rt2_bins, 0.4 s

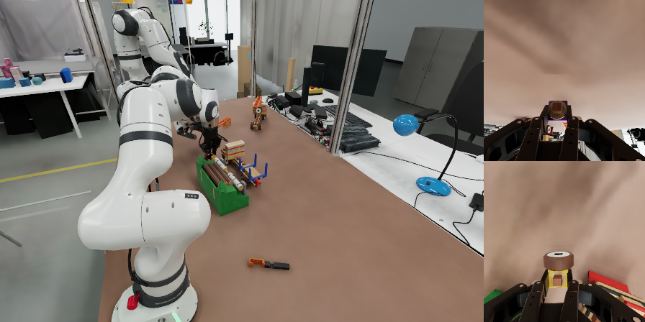R 297 140 64, -2 0 -100, 87 50 -2, 31. L 329 417 73, 55 44 -71, -63 78 -1, 31. Camera 53 -936 716, 30 79 -53, 93 -36 0

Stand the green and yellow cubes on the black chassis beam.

0 129 129 136 128 128 130 255 129 127 128 128 128 128 255
